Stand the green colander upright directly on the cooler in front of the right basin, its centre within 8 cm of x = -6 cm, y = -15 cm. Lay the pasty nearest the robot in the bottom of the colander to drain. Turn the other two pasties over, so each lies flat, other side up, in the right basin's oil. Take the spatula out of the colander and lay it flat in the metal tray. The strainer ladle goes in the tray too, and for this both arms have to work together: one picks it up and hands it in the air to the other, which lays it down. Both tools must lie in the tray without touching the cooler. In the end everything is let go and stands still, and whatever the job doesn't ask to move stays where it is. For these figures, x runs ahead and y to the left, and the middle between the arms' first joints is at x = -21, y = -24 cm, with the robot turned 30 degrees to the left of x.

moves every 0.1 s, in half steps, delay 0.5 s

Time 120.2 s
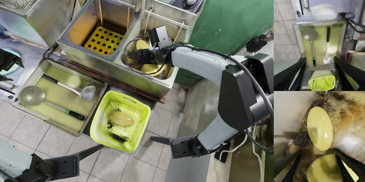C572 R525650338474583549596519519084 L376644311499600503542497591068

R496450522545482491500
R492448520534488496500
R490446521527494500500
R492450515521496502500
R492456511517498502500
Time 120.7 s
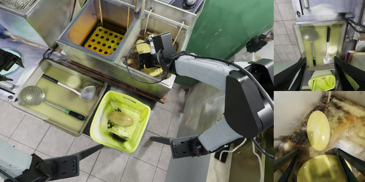C572 R528650339473576559594508533097 L376644311499600503542497591068

R493458508517498502500
R495464507513498503500
R497478504507500501500
R498494501
hold
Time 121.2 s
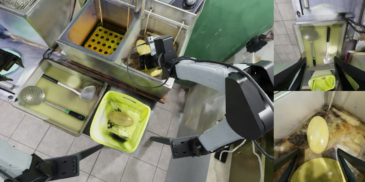C572 R528648341472571564593502537097 L376644311499600503542497591068

R498504496
R498504496
R498504496
R499504498
R499504498
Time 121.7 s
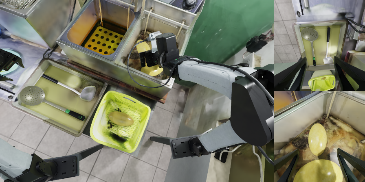C572 R528643342472567569593501537097 L376644311499600503542497591068

R499504498
R499504498
R502504499
R502504499
R502504499
hold
R497512511503500501500
R491520522505500502500
R484534540509500504500
R479542551512500505500
R477534557514500506500
R474512558517500507500
R477496557517500507500
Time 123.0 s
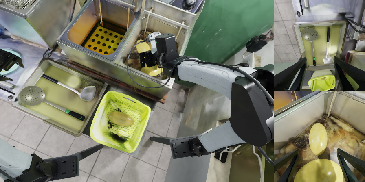C572 R527644342472567569593501538097 L376644311499600503542497591068

R479492551514500506500
R484496544512500505500
R488502533508498503500
R490504530505498502500
R490506528505498502500
